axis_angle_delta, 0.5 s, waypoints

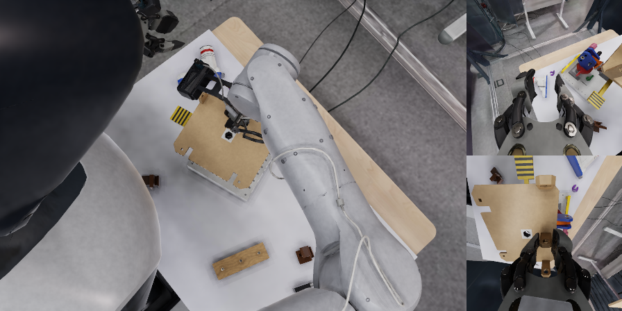R 357 48 249, -3 23 -97, 95 32 5, 24. L 373 270 248, 80 -38 -47, -43 -90 0, 36. Camera 142 -192 1115, 17 20 -96, 76 -65 0

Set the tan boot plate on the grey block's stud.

right position: 0.1 0.0 -0.6; rotation: 0.28 -0.23 -0.93 0.1; gripper: 0.0
left position: 0.0 0.0 0.0; rotation: 0.60 -0.78 0.18 0.1; gripper: 3.6
